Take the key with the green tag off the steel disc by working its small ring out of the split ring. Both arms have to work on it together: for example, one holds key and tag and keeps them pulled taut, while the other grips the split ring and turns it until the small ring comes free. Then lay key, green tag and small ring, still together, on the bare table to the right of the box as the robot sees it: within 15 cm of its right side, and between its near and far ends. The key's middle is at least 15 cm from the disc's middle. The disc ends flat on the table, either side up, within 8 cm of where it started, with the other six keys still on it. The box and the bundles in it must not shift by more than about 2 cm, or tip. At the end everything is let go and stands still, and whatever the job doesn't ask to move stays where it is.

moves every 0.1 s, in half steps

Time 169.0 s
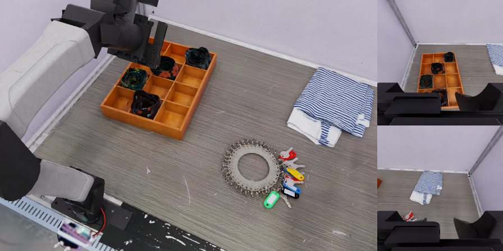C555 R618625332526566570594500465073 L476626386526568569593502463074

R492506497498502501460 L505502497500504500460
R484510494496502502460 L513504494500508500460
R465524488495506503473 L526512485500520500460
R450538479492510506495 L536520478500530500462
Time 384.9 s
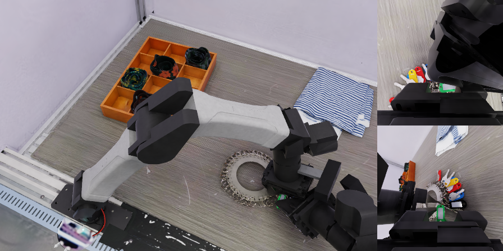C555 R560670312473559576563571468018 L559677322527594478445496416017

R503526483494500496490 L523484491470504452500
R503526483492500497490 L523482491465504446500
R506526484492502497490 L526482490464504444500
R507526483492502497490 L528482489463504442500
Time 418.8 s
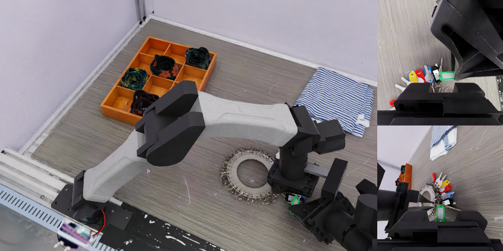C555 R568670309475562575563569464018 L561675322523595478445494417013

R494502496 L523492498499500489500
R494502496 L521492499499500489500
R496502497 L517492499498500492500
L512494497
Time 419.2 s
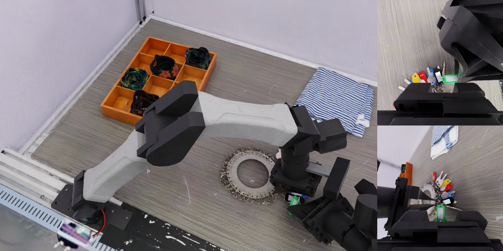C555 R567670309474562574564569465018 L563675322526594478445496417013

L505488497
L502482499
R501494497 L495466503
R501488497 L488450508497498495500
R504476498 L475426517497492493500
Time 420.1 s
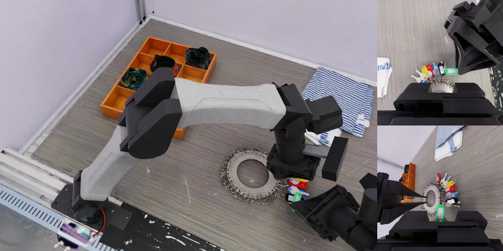C555 R567663309474562574565568466018 L559663327533592481451499413013

R506476495489502485490 L437430526493474490500
R509476496486504480490 L435432531494472487500
R513484496482506476490 L435434535495472485500
R513488496478506473490 L431438537494472483500
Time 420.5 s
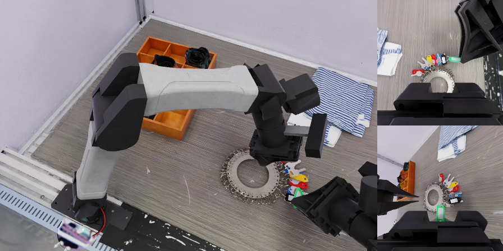C555 R565657309477567570570562465018 L548655332539591484463500407013

R516490497481508474490 L428446539494474483500
R518494496483508475490 L426454540496476482500
R519496493484508476490 L422462537497480484500
R520500495486508480490 L443470525496486487500
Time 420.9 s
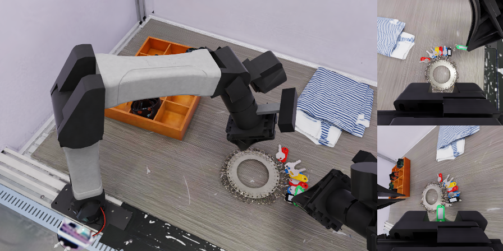C555 R565654309483574565576551461018 L536650339545589489476500403013

R518502496490508485490 L443472525496486487500
R517502499493508486490 L440474527498486486500
R513500498494506487490 L422474533496484487500
R510498502496506491490 L433474527498488487500
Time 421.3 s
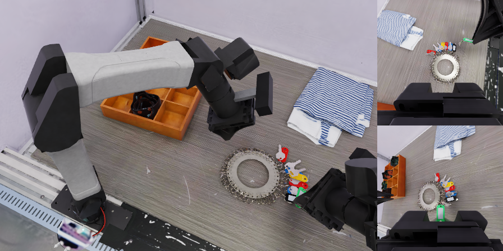C555 R566654308488577562579546458018 L527648345550587493486500401013

R511498504498508492490 L435472527498490486500
R511500504499506494490 L432476524498492487500
R509500505498506496490 L423480524497490488500
R510498506499506498490 L433482521499492489500
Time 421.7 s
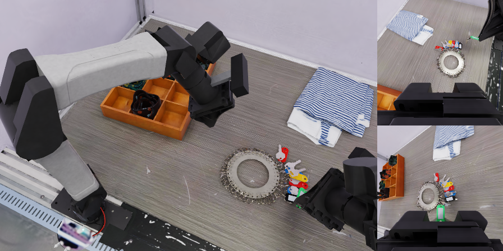C555 R566654307489578561579544458018 L517645352555584498496501400013

R508498507501506497490 L431482518497492490500
R505498506 L425484516496494491500
R507498505501506497490 L419484516496492491500
R508498507501506497490 L427486510497494493500
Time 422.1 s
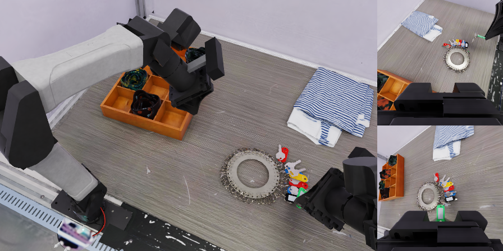C555 R566654308489578561579544458018 L506642359558581503505501400013

R508498507501506497490 L438488501497496493500
R508498507501506497490 L449492495495500494500
R508498507501506497490 L453494494495500494500
R508498507501506497490 L457494494495500494500
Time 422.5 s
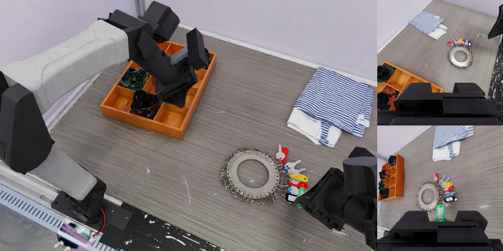C555 R566654308490578561580543458018 L499641363560580506509500400013

R507498505 L464492490497500493500
R504498505 L473492484497502495500
L475494485
L477494484496502495500
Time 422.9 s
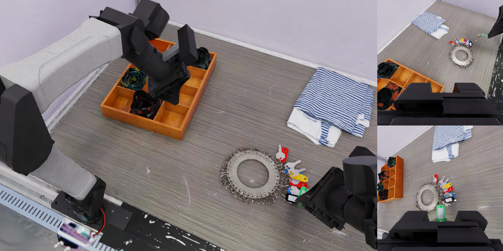C555 R567654308492578562579543457018 L496640364561579506511499401013

L476494487
L476492487497500495500
L481492487
L486492485
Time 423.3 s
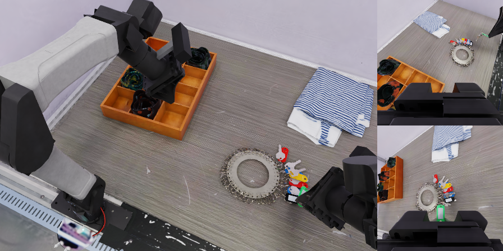C555 R567654308492578562579543456018 L493640365562578506512498401013

L490492483
L493492481
L492492484
L492492484
L492492484
L492492484
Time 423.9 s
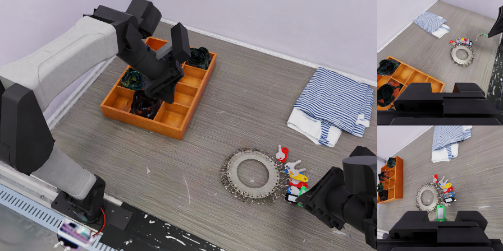C555 R567654308492578562579543456018 L493640365562578506512498401013

L492492484
L493494486
L496500487
L498504492
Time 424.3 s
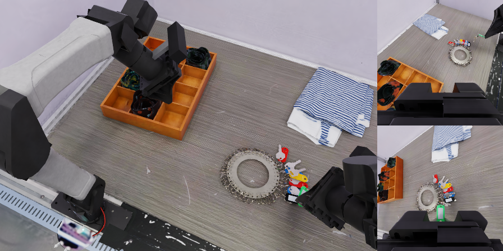C555 R567654308492578562579543456018 L492639363563577506511498401013

L500506496
hold
hold
R495500513502496499490
R492502524503494496490
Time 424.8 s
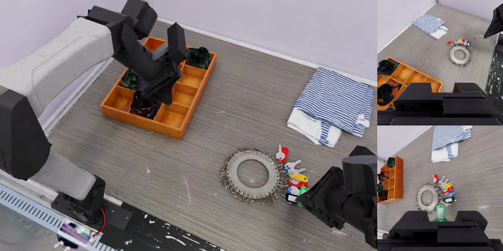C555 R567654309492579561579542456018 L492639363563577505511498401013

R480504552505486493490
R474502575508480489490
R476496571511480490490
R474492579515478489490
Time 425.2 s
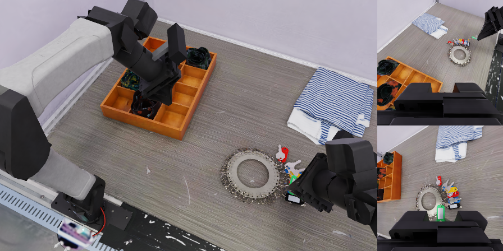C555 R564656317492580559583538460018 L492639363563577505511498401013

R471492583516476488490
R466496592515472486490
R476498571515478489490
R476496571515476489490
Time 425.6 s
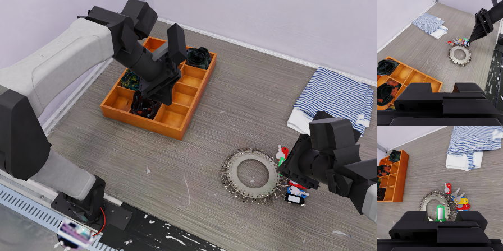C555 R560657329490578561589535470018 L492639363563577505511498401013

R474496575514474487490
R465500590513470485490
R471500569510476489490
R471502565510476489490
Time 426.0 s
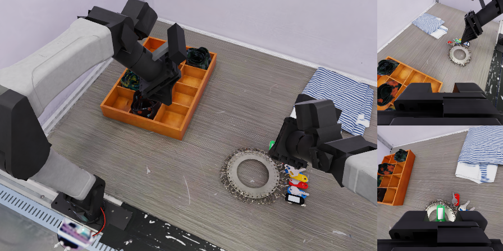C555 R556658341489577563593530480018 L492639363563577505511498401013

R470502567510474489490
R464504583511470486490
R470506563508474489490
R472506562507474488490
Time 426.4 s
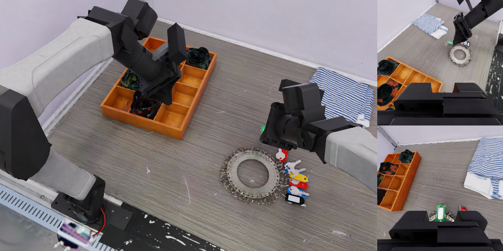C555 R553659352488575564596525490018 L492639363563577505511498401013

R468506564507472488490
R463508580507468486490
R469512555506474488490
R470514552503472488490
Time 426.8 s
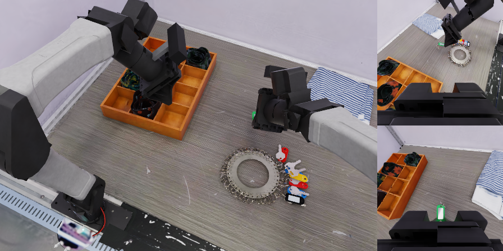C555 R548659364485574566598519500018 L492639363563577505511498401013

R469514555503472488490
R463514575504468485490
R471518551500474487490
R472524544498474486490
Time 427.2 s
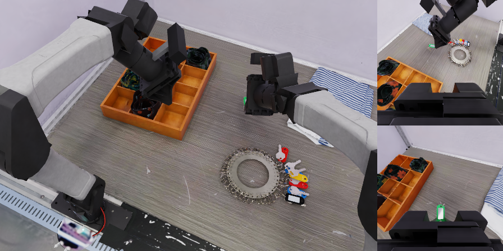C555 R544659376483571568598513511018 L492639363563577505511498401013

R472528544497472484490
R467528560499468483490
R474530539498474486490
R474540534495474485490
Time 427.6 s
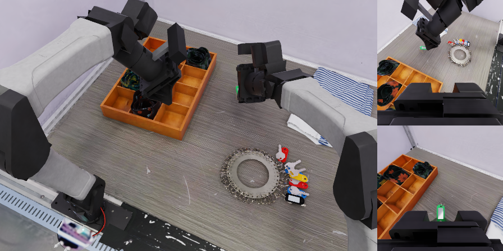C555 R540660387480570568598507521018 L492639363563577505511498401013

R471548536494472483490
R472544533496474487490
R474560510494478487490
R477572489490480489490
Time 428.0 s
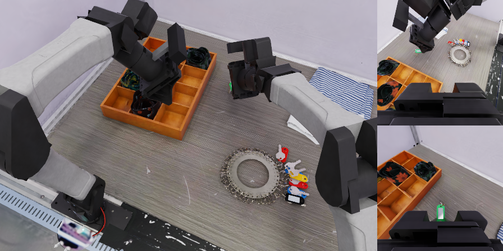C555 R537664394479571568596501529018 L492639363563577505511498401013

R476576478491484491490
R475576472493488495490
R481570469494490496490
R490576456488492494490
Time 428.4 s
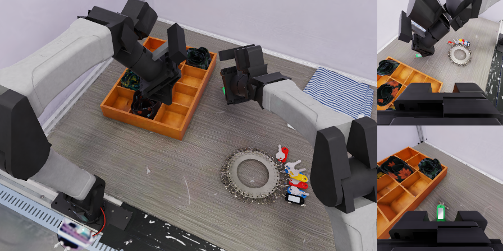C555 R533670392477570567594500533018 L492639363563577505511498401013

R499570452486494493490
R495544467495496498490
R491522480
R488510484
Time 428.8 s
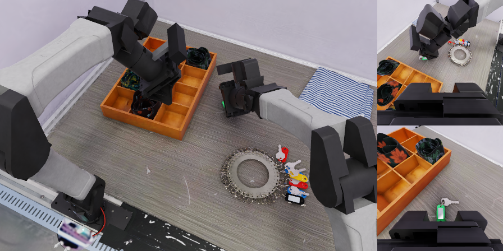C555 R534678388478574563594500533018 L492639363563577505511498401013

R487510482
R486514476
R487514477
R486516476
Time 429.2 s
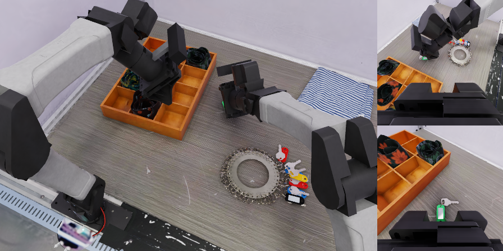C555 R534678388478572566594499533018 L492639363563577505511498401013

R487518473496496500490
R487518473496496500490
R487518473496494500490
R487518473494494501490
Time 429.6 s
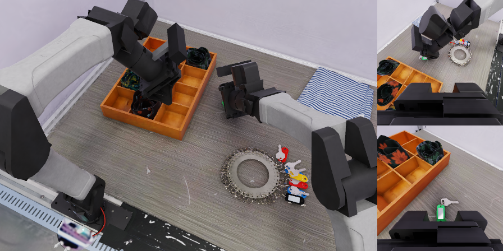C555 R534678388479572566595498532018 L492639363563577505511498401013

R487520473494494501490
R487520473494494501490
R487520473494494501490
R487520473494494501490
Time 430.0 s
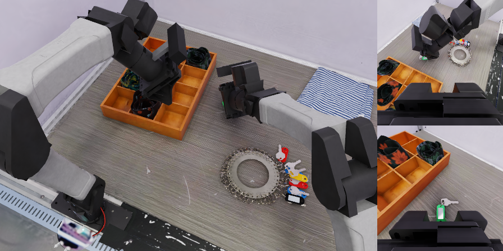C555 R534678388479571567595498532018 L492639363563577505511498401013

R487518473494494501490
R487520473494494501490
R487518473494494501490
R487518473494494501490
R487520473494494501490
R487518473492494502490
R487520473492494502490
R487520473491494500490
R487518473491494500490
R487518473492494502490
R487518473492494502490
R487520473491494500490
R487520473491494500490
R487518473492494502490
R487518473492494502490
R487520473491494500490
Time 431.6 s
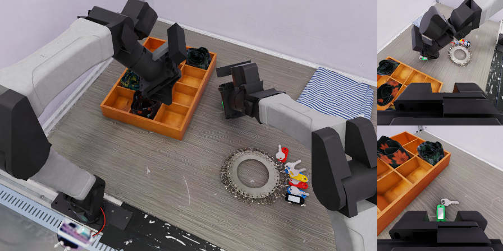C555 R533678388478571567594498533018 L492639363563577505511498401013

R490520474491494500490
R492518475493496499490
R496520478491496500490
R496518478491496500490
R496518478491496500490
R496520478493496499490
R496522478493496499490
R498524477491496500490
R496526478491496500490
R496528478493496499490
R496528478493496499490
R498528477491496500519
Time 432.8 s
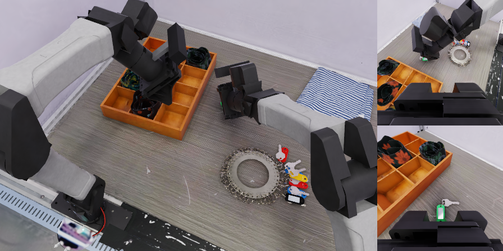C555 R532678387478571567594498533018 L492639363563577505511498401013

R496528478491496500519
R498528477493496499519
R495530476492496502500
R495530476492496502500
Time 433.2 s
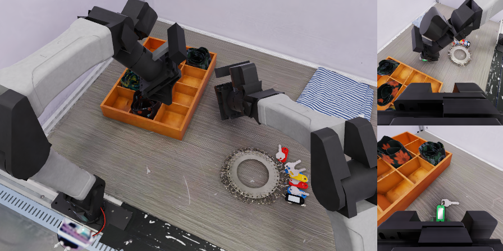C555 R532678387478571567594498533038 L492639363563577505511498401013

R496530478491496500500
R496530478491496500500
R497524475491496500500
R498518472491496500500
R500502467491496500500
R503486461491496500500
R508460447491496500500
R512434437492496502500
R512412437496496502500
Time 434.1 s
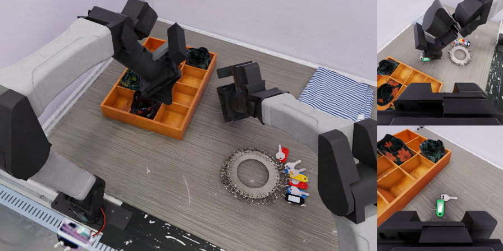C555 R534673382479573565594498533037 L492639363563577505511498401013

R510404442
R509426449
R505456451494496501500
R505492455488496499500
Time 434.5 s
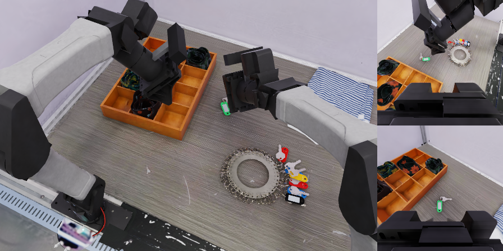C555 R535659380477569568594498533037 L492639363563577505511498401013

R503514459486496498500
R501518464488496499500
R499514470491496500500
R498512472491496500500
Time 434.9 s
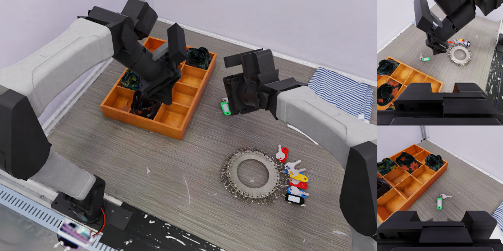C555 R536660378478571566594498533037 L492639363563577505511498401013

R497506475494496501500
R497506475494496501500
R496506478494496501500
R496504478494496501500
R496504478494496501500
R496504478494496501500
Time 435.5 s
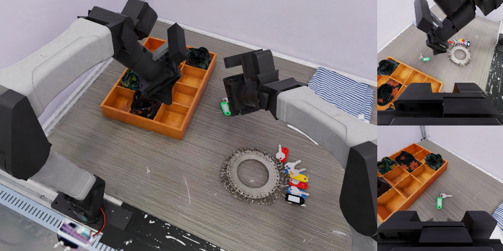C555 R536660378478572566594498533037 L492639363563577505511498401013

R496504478494496501500
R496504478496496502500
R497502479
R496500482
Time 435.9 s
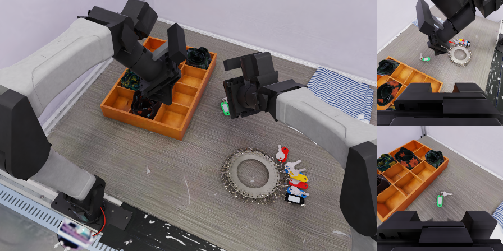C555 R536662376479574564594498534037 L492639363563577505511498401013

R495492489
R494490492
R494488492
R496490491
R496490491
R496490491
R496488491
R496490491
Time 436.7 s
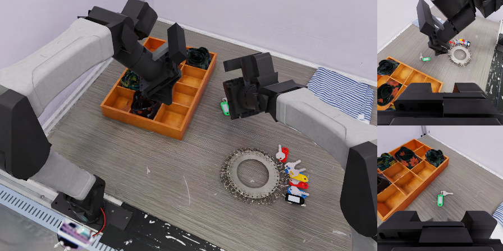C555 R536662376478574564594498534037 L492639363563577505511498401013

R495490494
R495492494
R495494494
R495494494
R497494495
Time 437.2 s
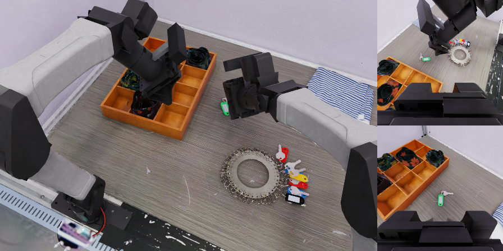C555 R536661375478574564594499534037 L492639363563577505511498401013

R496494495
R497492499
R498494501
R498496501
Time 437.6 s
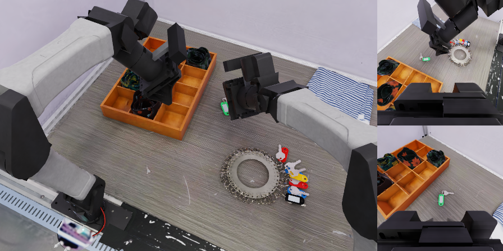C555 R536661375477574564594499535037 L492639363563577505511498401013

hold
R500496500
R500496500
R498496501
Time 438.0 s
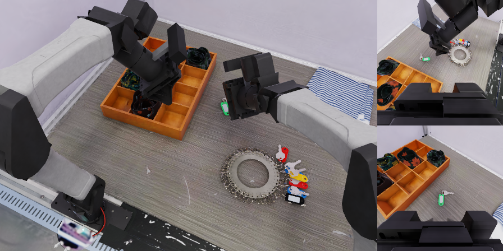C555 R536661375477574564594499535037 L492639363563577505511498401013

R498496501
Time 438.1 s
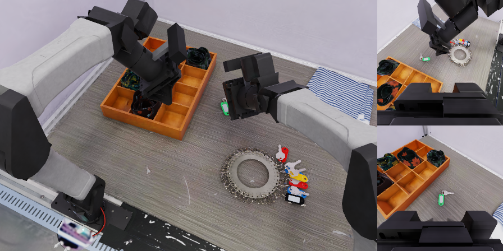C555 R536661375477574564594499535037 L492639363563577505511498401013

done
